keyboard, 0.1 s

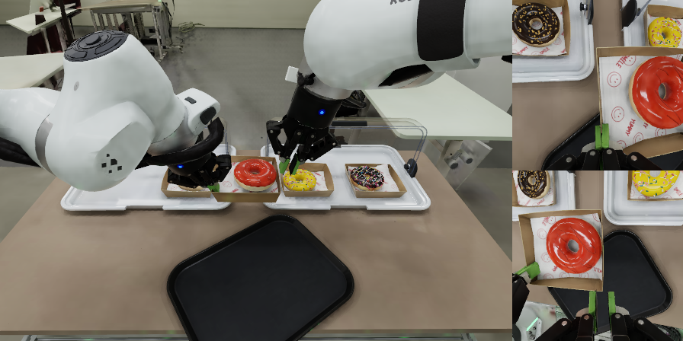R 64 336 440, -24 97 7, 97 23 4, 16. L -85 395 447, 26 90 35, 96 -28 2, 2. Camera 566, 0 62 78, 100 -1 0

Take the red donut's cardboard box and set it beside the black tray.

R> a1 f7 L> x2
